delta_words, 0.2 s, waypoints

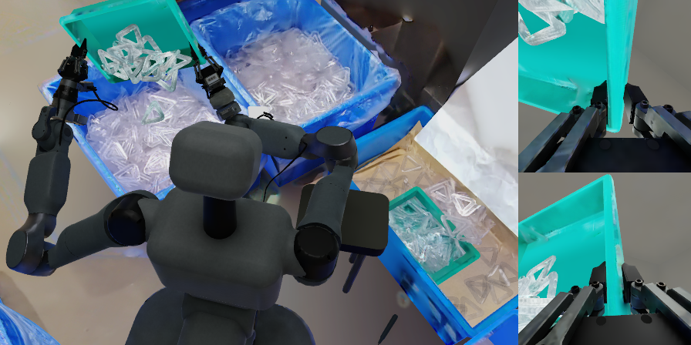R -196 986 1093, -44 -68 59, 90 -28 34, 17. L -528 987 1101, 24 -43 87, -90 24 36, 17. Camera 1720, 0 84 54, 100 0 0

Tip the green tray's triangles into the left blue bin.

R right 4 up 7 near 11 tipaway 5 cw 2 tipright 1 close 17 L up 5 tipaway 6 cw 1 tipright 1 close 17
